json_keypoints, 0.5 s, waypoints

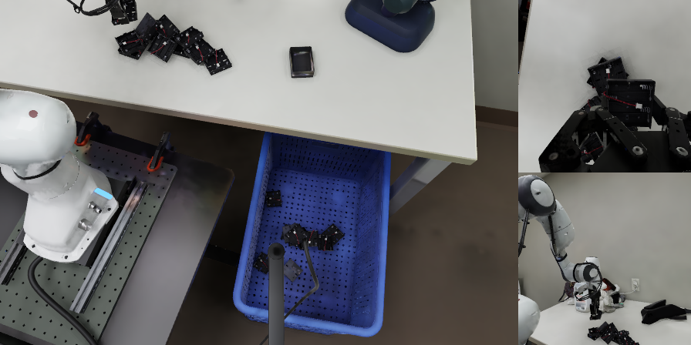R 456 71 107, -1 0 -100, 89 47 0, 58. Camera -152 -481 831, 37 12 -92, 30 -95 0
{"arm": {"points": [456.5, 70.8, 226.5, 421.2, 52.6, 106.7, 490.6, 89.1, 106.4]}}

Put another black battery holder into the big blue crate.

{"arm": {"points": [478.1, -96.3, 223.2, 458.1, -98.7, 103.4, 495.1, -88.8, 103.2]}}
